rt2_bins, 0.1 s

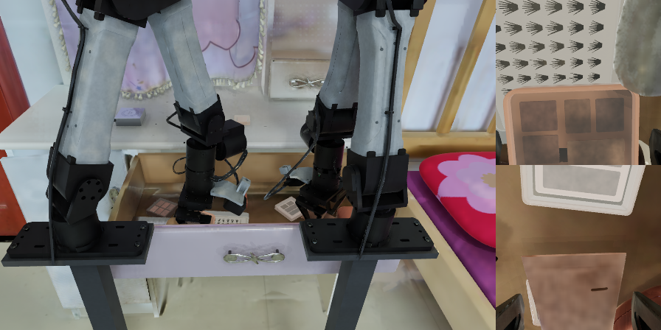R 175 -211 -112, -4 -4 -100, 70 -71 0, 73. L 162 65 -105, -3 8 -100, -100 9 3, 97. Camera -411 -3 413, 84 -5 -55, -5 -100 3

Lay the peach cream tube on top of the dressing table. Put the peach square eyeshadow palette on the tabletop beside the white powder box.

0 128 128 128 128 128 128 72 128 128 128 128 128 128 12
